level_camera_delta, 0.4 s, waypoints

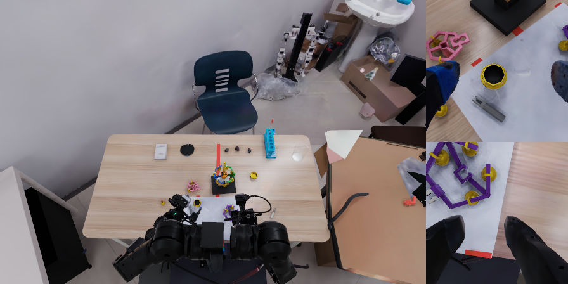R 109 1160 318, -4 95 32, 99 -1 15, 30. L -108 1132 373, 56 51 65, 76 -1 -65, 80. Camera 1249, -1 85 53, 100 2 0

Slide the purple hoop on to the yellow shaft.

R498508507502500501501 L500500500500500500501
